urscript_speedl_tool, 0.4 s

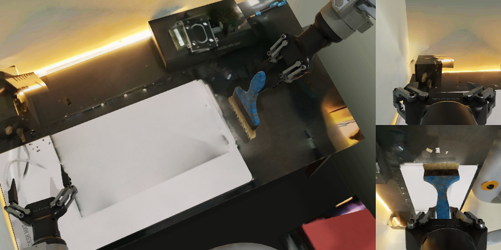R 148 884 440, -66 68 -32, 43 -1 -90, 30. L -324 974 274, -30 25 92, 95 -1 31, 102. Camera 1090, 0 93 36, 100 0 0

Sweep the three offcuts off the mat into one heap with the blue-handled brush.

speedl(in_tool([0.010, -0.007, -0.004, 0.00, 0.17, 0.00]), a=5) # right
rq_move(255) # right
speedl(in_tool([0.000, 0.000, 0.000, 0.00, 0.00, 0.00]), a=5) # left
rq_move(0) # left
